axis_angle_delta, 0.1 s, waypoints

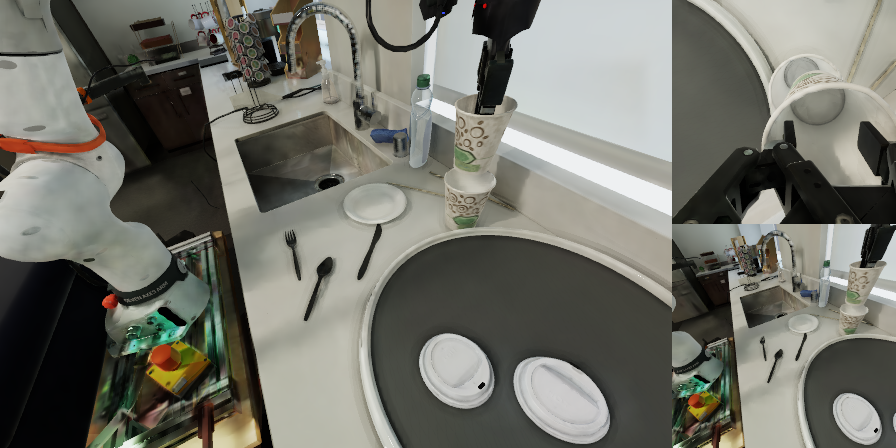R 641 -175 230, -2 -2 -100, 67 74 -3, 50. Camera 276 -495 435, 20 71 -67, 91 -39 -15

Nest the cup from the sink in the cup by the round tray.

position: 0.1 -0.1 -0.2; rotation: 0.93 -0.27 0.26 0.8; gripper: 5.0
